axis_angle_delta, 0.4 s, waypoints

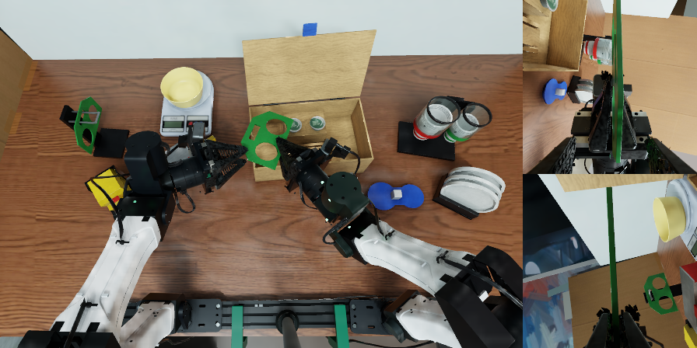R 348 12 220, 80 59 -4, -16 16 -97, 3. L 311 92 234, 39 -90 -20, 15 -15 98, 40. Camera 64 34 799, 35 3 -94, 1 -100 -3

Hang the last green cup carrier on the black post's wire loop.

right position: 0.0 0.0 0.0; gripper: 0.0
left position: 1.1 -1.3 0.0; rotation: 0.00 0.40 -0.92 2.5; gripper: 4.0
